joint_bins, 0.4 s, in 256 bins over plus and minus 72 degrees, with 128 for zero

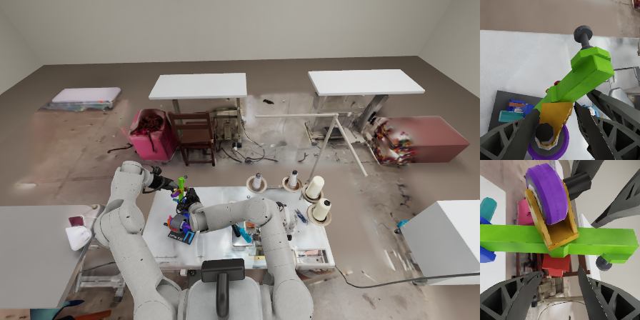R joints 14 -98 -34 -85 76 33 -41, 545 231 271, 84 44 -32, 42 -15 90, 38. L joints -40 -65 96 -58 -138 48 -59, 549 291 305, 22 -51 -83, -16 -86 48, 45. Camera -71 -56 1216, 66 -2 -75, -5 -100 -2

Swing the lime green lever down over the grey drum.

127 131 131 124 126 131 126 121 127 125 134 129 127 127 122 144
